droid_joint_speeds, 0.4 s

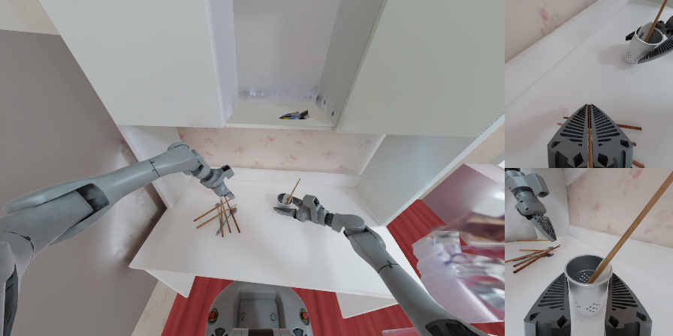R joints -60 -25 -3 -86 10 -1 45, 546 -131 56, 63 68 -37, 73 -68 1, 101. L joints 0 52 61 -101 -41 62 -27, 565 138 85, 25 -34 -91, -82 -57 -1, 4. Base. Camera 55 23 699, 78 1 -63, 0 -100 -1

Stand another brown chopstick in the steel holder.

[0.00, 0.00, 0.00, 0.00, 0.00, 0.00, 0.00, 0.20, 0.00, 0.00, -0.01, 0.00, -0.02, 0.01, 0.00, 1.00, 0.000, 0.000, 0.000]
